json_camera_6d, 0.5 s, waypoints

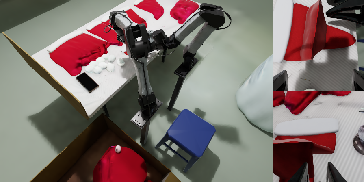R 60 -324 1100, -64 -19 74, 73 -45 52, 24. L -40 -310 1013, 34 25 91, 73 53 -42, 77. Camera 800, 0 -56 -83
{"right": {"position": [0.060, -0.324, 1.100], "rotation": [-0.234, -0.876, -0.422, 0.730, -0.445, 0.518], "gripper": 0.024}, "left": {"position": [-0.040, -0.310, 1.013], "rotation": [0.590, -0.807, 0.002, 0.733, 0.535, -0.420], "gripper": 0.077}}

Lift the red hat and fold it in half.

{"right": {"position": [0.086, -0.329, 1.084], "rotation": [-0.334, -0.888, -0.315, 0.731, -0.456, 0.509], "gripper": 0.024}, "left": {"position": [-0.027, -0.324, 1.028], "rotation": [0.649, -0.760, -0.023, 0.670, 0.586, -0.456], "gripper": 0.076}}
